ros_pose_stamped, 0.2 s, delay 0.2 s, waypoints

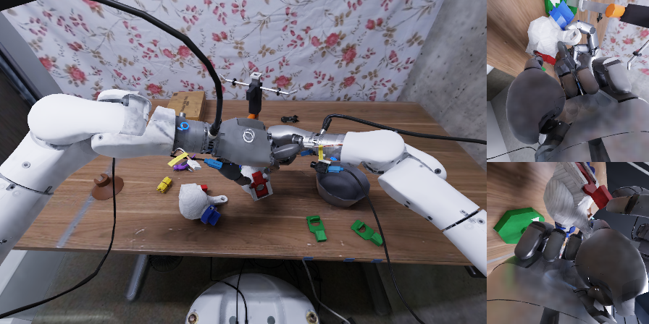R 480 19 159, -35 83 -44, -93 -25 26, 20, tips -38 -146 234, -38 -176 234, -13 -138 139, 5 -143 129, 24 -148 124. L 423 0 167, 37 -12 -92, 37 -89 27, 35, tips -58 145 226, -56 189 226, -25 148 130, -6 152 122, 12 163 111. Camera 111 24 538, 69 1 -73, 0 -100 -1
right_pose: {position: {x: 0.4801, y: 0.0189, z: 0.1592}, orientation: {x: -0.629, y: 0.569, z: 0.480, w: 0.225}}
right_gripper: {position: 0.0203}
right_thumb: {thumb_x: -0.0379, thumb_y: -0.1459, thumb_z: 0.2338}
right_index: {index_x: -0.0382, index_y: -0.1760, index_z: 0.2342}
right_middle: {middle_x: -0.0128, middle_y: -0.1383, middle_z: 0.1392}
right_ring: {ring_x: 0.0051, ring_y: -0.1434, ring_z: 0.1293}
right_little: {little_x: 0.0242, little_y: -0.1484, little_z: 0.1235}
left_pose: {position: {x: 0.4230, y: 0.0005, z: 0.1673}, orientation: {x: 0.957, y: 0.211, z: 0.171, w: 0.102}}
left_gripper: {position: 0.0346}
left_thumb: {thumb_x: -0.0580, thumb_y: 0.1454, thumb_z: 0.2256}
left_index: {index_x: -0.0564, index_y: 0.1886, index_z: 0.2256}
left_middle: {middle_x: -0.0249, middle_y: 0.1478, middle_z: 0.1300}
left_ring: {ring_x: -0.0058, ring_y: 0.1522, ring_z: 0.1223}
left_little: {little_x: 0.0125, little_y: 0.1628, little_z: 0.1110}

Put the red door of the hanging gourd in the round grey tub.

right_pose: {position: {x: 0.4802, y: 0.0188, z: 0.1593}, orientation: {x: -0.627, y: 0.571, z: 0.481, w: 0.223}}
right_gripper: {position: 0.0000}
right_thumb: {thumb_x: -0.0380, thumb_y: -0.1457, thumb_z: 0.2339}
right_index: {index_x: -0.0381, index_y: -0.1756, index_z: 0.2340}
right_middle: {middle_x: -0.0128, middle_y: -0.1384, middle_z: 0.1391}
left_pose: {position: {x: 0.4267, y: -0.0011, z: 0.1532}, orientation: {x: 0.957, y: 0.212, z: 0.166, w: 0.105}}
left_gripper: {position: 0.0366}
left_thumb: {thumb_x: -0.0579, thumb_y: 0.1456, thumb_z: 0.2256}
left_index: {index_x: -0.0563, index_y: 0.1883, index_z: 0.2255}
